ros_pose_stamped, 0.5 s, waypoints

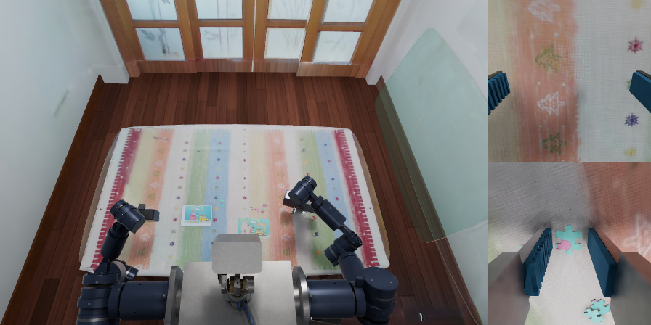R 453 -290 14, 1 0 -100, 30 95 0, 28. L 383 415 107, 26 -2 -97, -3 -100 2, 92. Camera -124 -4 1357, 55 -2 -84, -1 -100 1
right_pose: {position: {x: 0.4529, y: -0.2900, z: 0.0144}, orientation: {x: 0.152, y: 0.988, z: 0.002, w: 0.003}}
right_gripper: {position: 0.0276}
left_pose: {position: {x: 0.3830, y: 0.4153, z: 0.1069}, orientation: {x: 0.991, y: -0.015, z: 0.130, w: 0.011}}
left_gripper: {position: 0.0918}

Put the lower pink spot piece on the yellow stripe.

right_pose: {position: {x: 0.4533, y: -0.2898, z: 0.0121}, orientation: {x: 0.153, y: 0.988, z: 0.002, w: 0.003}}
right_gripper: {position: 0.0152}
left_pose: {position: {x: 0.3835, y: 0.4150, z: 0.1070}, orientation: {x: 0.991, y: -0.015, z: 0.131, w: 0.011}}
left_gripper: {position: 0.0917}
